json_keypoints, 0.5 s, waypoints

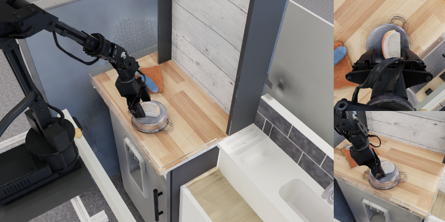R 234 12 52, 23 -21 -95, -69 -72 -1, 53. Camera -42 -545 700, 36 58 -73, 84 -54 -1
{"arm": {"points": [206.4, 37.8, 165.6, 259.3, 38.8, 51.9, 209.1, -13.9, 51.3]}}

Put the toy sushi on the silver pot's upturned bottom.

{"arm": {"points": [199.5, 40.2, 193.1, 253.6, 41.4, 79.9, 203.4, -12.4, 79.2]}}
